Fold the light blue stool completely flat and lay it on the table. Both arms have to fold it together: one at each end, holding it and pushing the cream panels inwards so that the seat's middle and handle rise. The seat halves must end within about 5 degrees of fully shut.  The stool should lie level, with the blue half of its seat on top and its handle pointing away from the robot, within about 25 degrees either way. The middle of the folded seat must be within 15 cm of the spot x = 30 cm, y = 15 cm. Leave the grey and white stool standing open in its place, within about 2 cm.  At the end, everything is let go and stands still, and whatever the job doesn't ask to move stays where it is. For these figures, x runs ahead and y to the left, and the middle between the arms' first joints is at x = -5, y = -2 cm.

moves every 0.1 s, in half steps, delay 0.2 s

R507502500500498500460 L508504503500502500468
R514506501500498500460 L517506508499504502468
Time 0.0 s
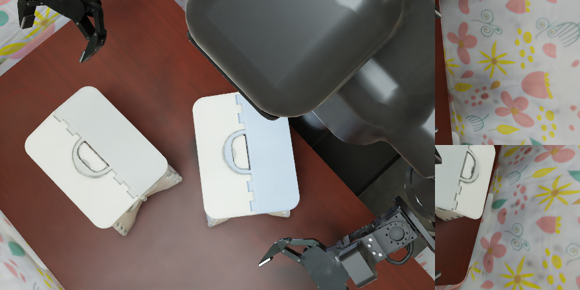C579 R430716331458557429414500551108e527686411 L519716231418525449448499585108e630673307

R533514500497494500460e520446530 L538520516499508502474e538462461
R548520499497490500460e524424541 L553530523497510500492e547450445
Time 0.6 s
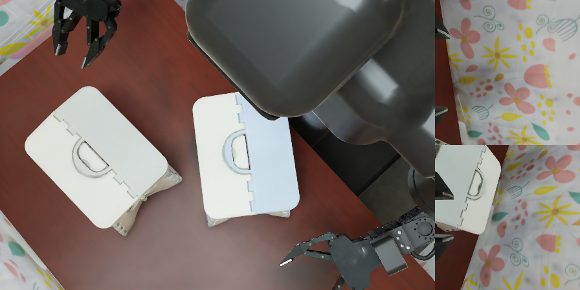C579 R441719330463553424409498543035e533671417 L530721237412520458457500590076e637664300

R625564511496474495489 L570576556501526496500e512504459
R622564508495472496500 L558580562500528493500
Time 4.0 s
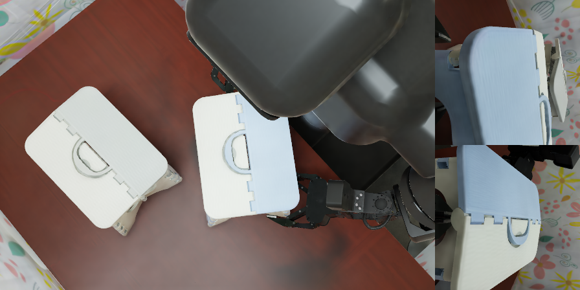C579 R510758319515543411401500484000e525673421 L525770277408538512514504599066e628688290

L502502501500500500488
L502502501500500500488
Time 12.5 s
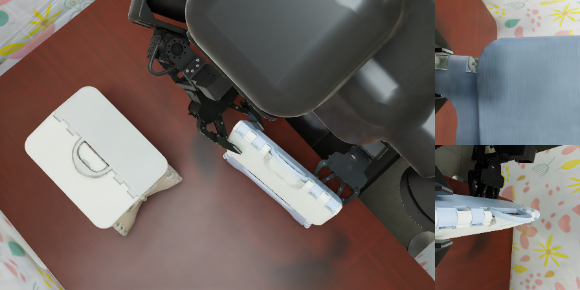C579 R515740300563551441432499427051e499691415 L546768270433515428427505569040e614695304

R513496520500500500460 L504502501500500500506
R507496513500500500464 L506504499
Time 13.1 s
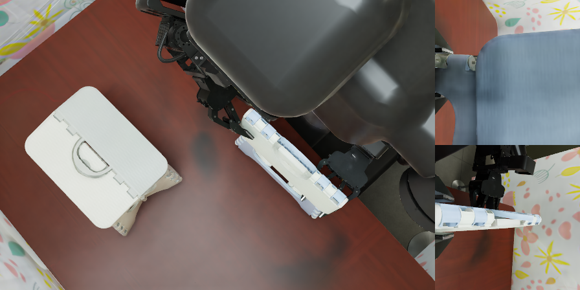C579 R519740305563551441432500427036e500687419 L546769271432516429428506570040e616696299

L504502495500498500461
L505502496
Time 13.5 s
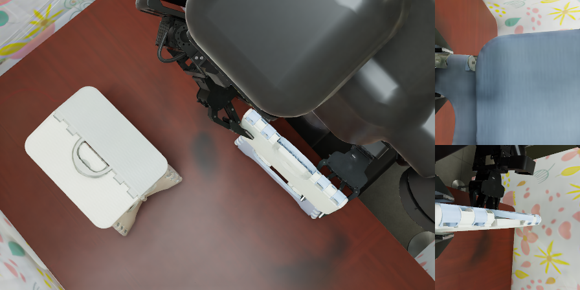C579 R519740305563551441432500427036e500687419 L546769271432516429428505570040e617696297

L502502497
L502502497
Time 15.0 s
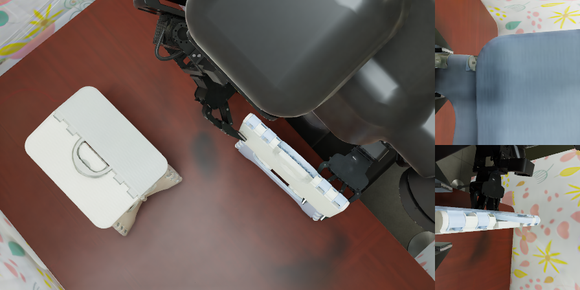C579 R517738306563551441432499427065e500685420 L547769269433516427427506568040e617696296

R463496535 L483482502503504500490
R468494528503504502500 L474484495508502496490
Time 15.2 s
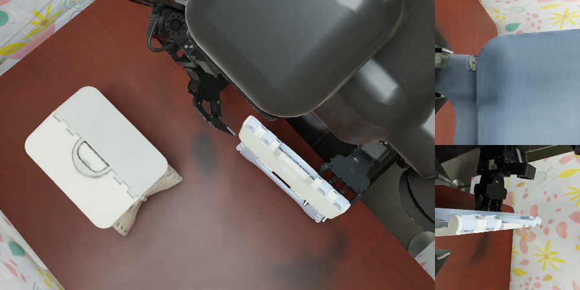C579 R514737309563550441432499427074e498682422 L547768268434516427427507568040e619695295

R475492523503506502500 L472486491513502493490
R478488519502512501500 L463490482520502487490
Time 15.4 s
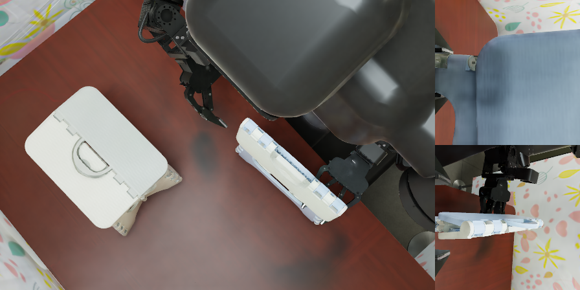C579 R511736312562550440431499428075e497679424 L546768267434519427427508568040e621694294

R479486517500516500500 L457492477523502483490
R482486517501518498500 L452494471529500479490
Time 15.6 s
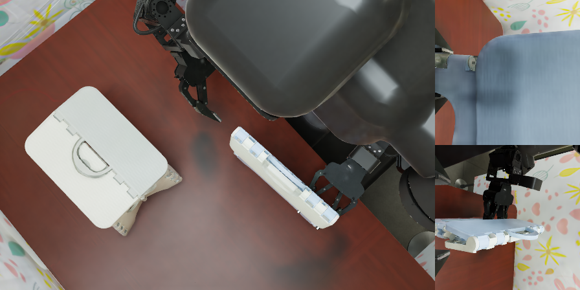C579 R508734314561551439429499429075e498676426 L544768264436526428427507568040e624691293

R483490515503518500500 L451496462532500474490
R490494510502512501500 L449498458532500474490
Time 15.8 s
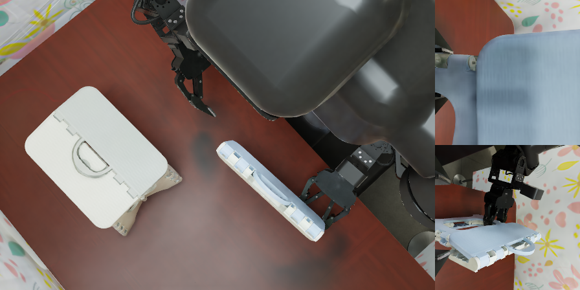C579 R507733315558551436427499432075e500674427 L541769262438535430427507568040e627688292

R495498506500508500500 L448498455532500474490
R496502505 L447502454531500476490
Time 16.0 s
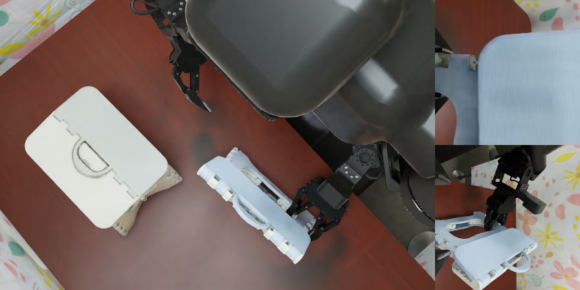C579 R505731316554551433423499437075e503670428 L537771258443550435427507568040e630685289

R498504503 L443502449530500478490
R496506502 L445508450530498478490
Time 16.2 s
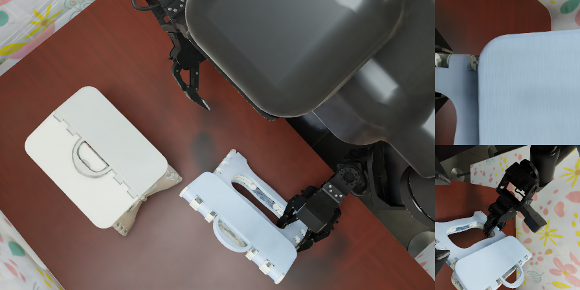C579 R505730317552550431421499439075e504668429 L533774254453569445428506569040e630686285

R497506500 L446510449527498478490
R497506500 L451516452527498478490
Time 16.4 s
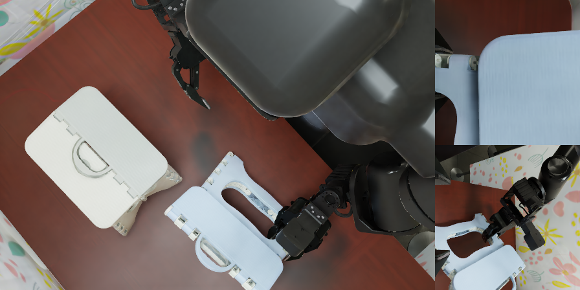C579 R505730317552550431421499439075e505668429 L530776251461580454428505569040e626691282

R497504500 L454520452527498478490
L463526459527498478490
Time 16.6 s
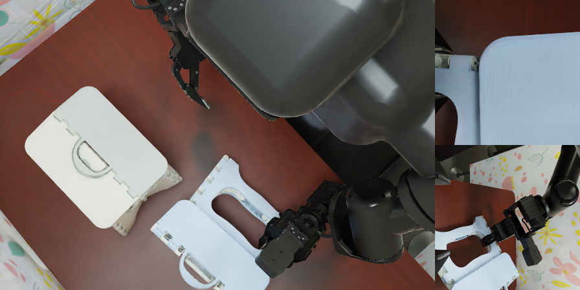C579 R505730317552550431421499439075e505668429 L527779248468587462428504570040e621696280

L468528463526498479490
L475528473523498483490
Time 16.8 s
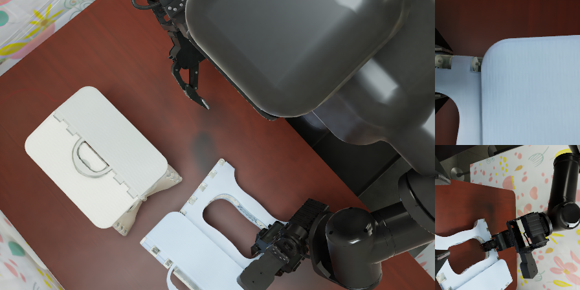C579 R504731317552551431420499439075e505668429 L524782244479594474429504570040e609706277

L479528481521498486490e435524447
L485526491518498486490e457512442
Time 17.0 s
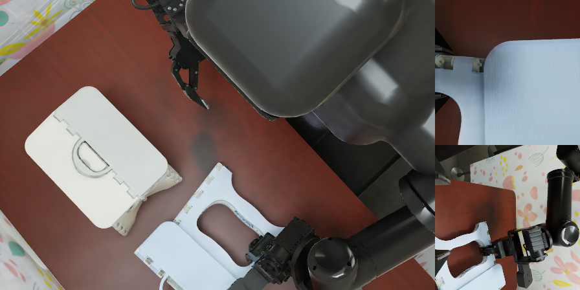C579 R504731317552551431420499439075e505668429 L522785242487598483429503570040e599711274

L490526493515500487490
L490520500512502491490
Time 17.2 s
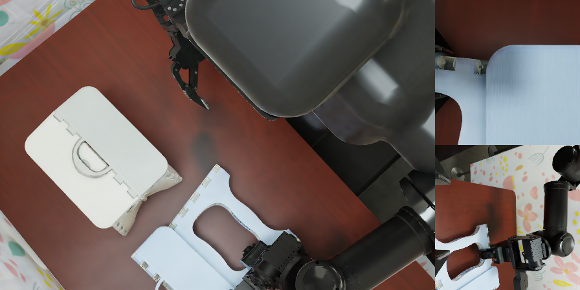C579 R504731317552551431420499440075e505668429 L521788240493599491428501569040e593713269

L489516501509500494490
L490510503508500496490e496494459
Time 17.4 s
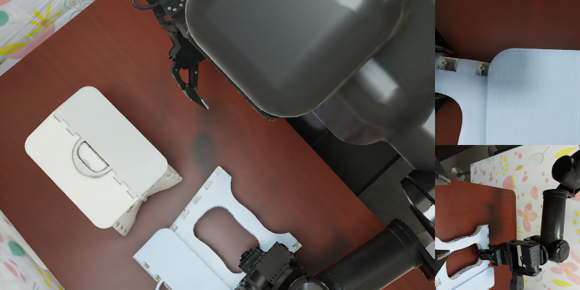C579 R504731317552551431420499440075e505668429 L521791239498600495428502570040e589714265

L496510502e507490455
L502508501
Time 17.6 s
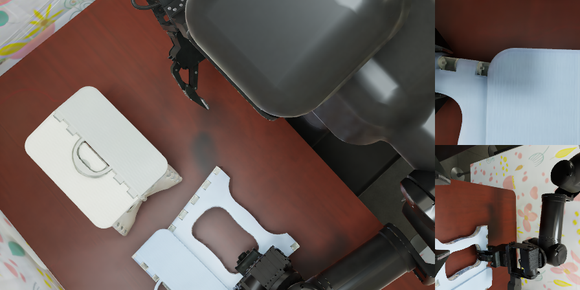C579 R504731317552551431420499440075e505668429 L520792240499600499428500569040e587714263

L501504506
L501502506
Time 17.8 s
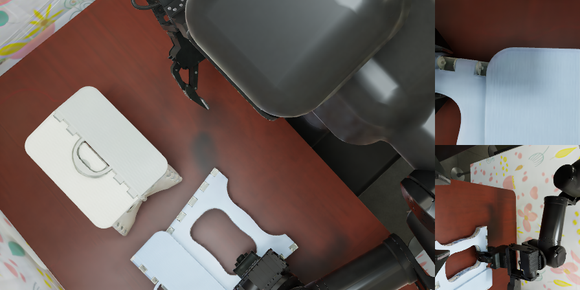C579 R504731317552551431420499440075e505668429 L519792239500600500428500569040e588713259

L501502506
L499502504
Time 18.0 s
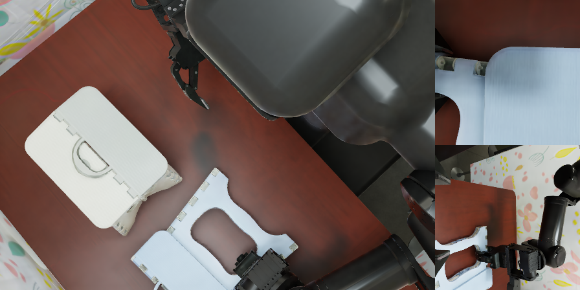C579 R504731317552551431420499440075e505668429 L520792239500600500428500569040e588713258

L499502504
hold
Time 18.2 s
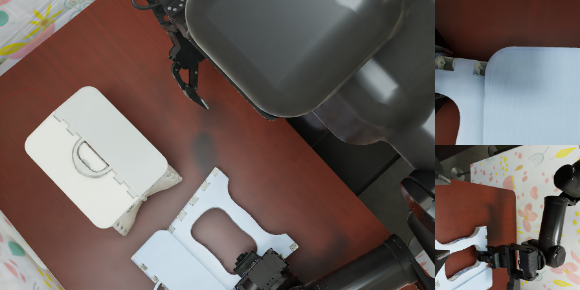C579 R504731317552551431420499440075e505668429 L520793239500600500428501569040e588713258

hold
hold
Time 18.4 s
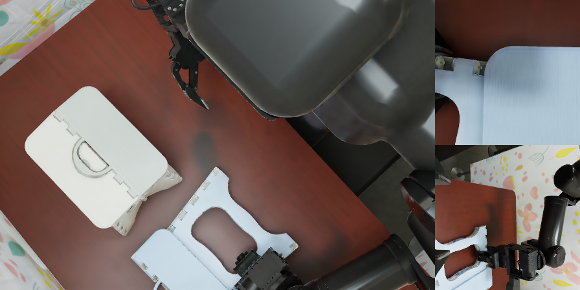C579 R504731317552551431420499440075e505668429 L520793239500600500428501570040e588713258

L499500502500500500523
L499500502500500500523
L500500500500500500521
L500500500500500500507
